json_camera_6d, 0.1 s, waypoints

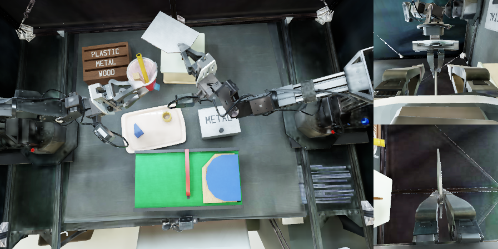R -12 -206 636, -64 -75 15, -1 -18 -98, 4. L -116 -96 621, 97 -25 1, 3 15 99, 39. Camera 852, -1 -21 -98
{"right": {"position": [-0.012, -0.206, 0.636], "rotation": [-0.767, 0.632, -0.111, -0.010, -0.184, -0.983], "gripper": 0.004}, "left": {"position": [-0.116, -0.096, 0.621], "rotation": [0.245, 0.957, -0.156, 0.028, 0.154, 0.988], "gripper": 0.039}}

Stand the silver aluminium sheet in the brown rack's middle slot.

{"right": {"position": [-0.012, -0.234, 0.633], "rotation": [-0.835, 0.536, -0.124, 0.003, -0.220, -0.976], "gripper": 0.000}, "left": {"position": [-0.115, -0.169, 0.628], "rotation": [0.454, 0.874, -0.171, 0.001, 0.191, 0.982], "gripper": 0.040}}
